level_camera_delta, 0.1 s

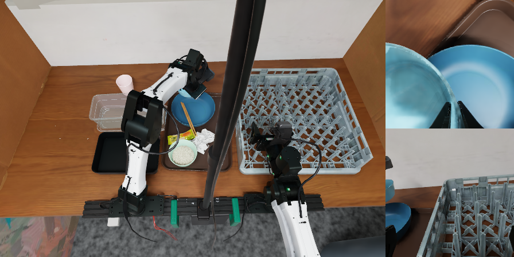R 257 714 421, -10 6 99, 99 12 9, 93. L 8 785 637, 23 90 38, 66 15 -74, 5. Camera 914, -1 87 50, 100 1 0

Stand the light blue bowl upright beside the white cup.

R500500500500500500500 L464509534499479503495
